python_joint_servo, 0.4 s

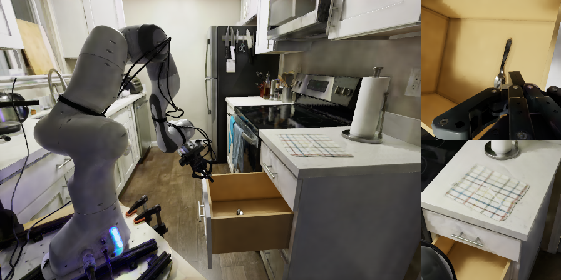R joints 20 31 -5 -129 -73 140 30, 504 20 -169, 23 -62 -75, -73 41 -55, 0. Camera -139 -565 362, 69 63 -35, 67 -74 -2
arm.servo_j([0.348, 0.545, -0.081, -2.260, -1.269, 2.444, 0.521])
arm.gripper.move(0.000)

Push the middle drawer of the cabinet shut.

arm.servo_j([0.608, 0.568, -0.102, -2.437, -1.774, 2.256, 1.434])
